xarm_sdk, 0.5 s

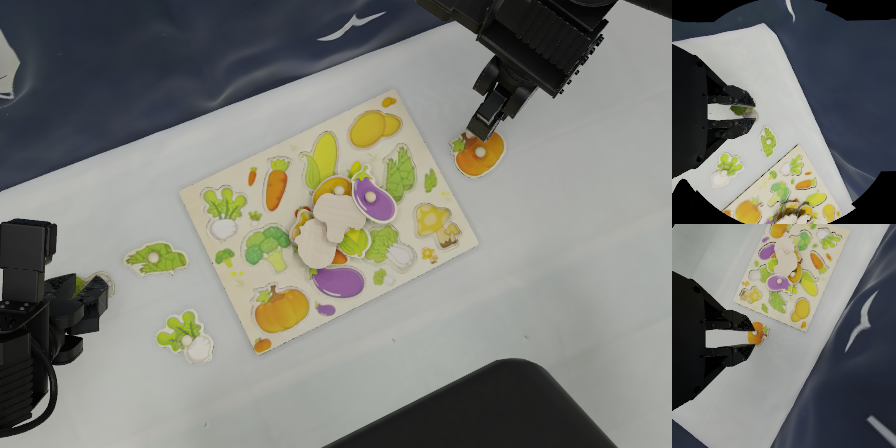R 407 -266 74, -2 7 -100, 49 -87 -7, 26. L 396 244 35, 41 -21 -89, -46 -89 0, 25. Camera 141 32 1088, 20 -8 -98, -36 -93 0
right.set_servo_cartesian([406.7, -265.5, 74.5, -176.1, -0.9, 29.4])
right.set_gripper_position(203)
left.set_servo_cartesian([396.5, 244.2, 35.3, 179.8, -27.4, -27.2])
left.set_gripper_position(194)

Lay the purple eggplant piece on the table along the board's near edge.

right.set_servo_cartesian([365.5, -142.8, 71.0, -168.3, -3.3, 29.1])
right.set_gripper_position(205)
left.set_servo_cartesian([401.3, 244.2, 74.2, 180.4, -28.2, -27.4])
left.set_gripper_position(202)
